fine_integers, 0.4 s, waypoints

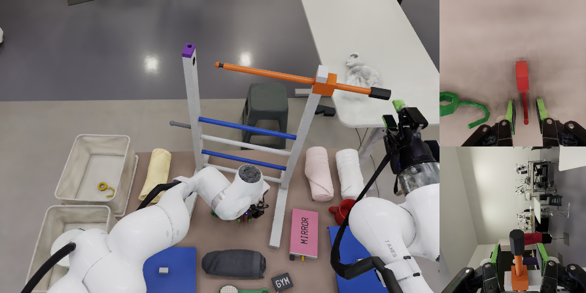R 510 -430 603, 100 2 -1, -1 1 -100, 53. L 470 -103 17, -1 0 -100, -3 -100 0, 32. Camera 3 -10 1233, 55 0 -84, -1 -100 0
50992,-43026,60307,-12239,12076,-11804,5321,47034,-10309,1723,31380,-403,-171,3233

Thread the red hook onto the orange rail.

50974,-42868,60386,-12209,12071,-11804,5414,47100,-10296,1720,31456,-402,-52,16
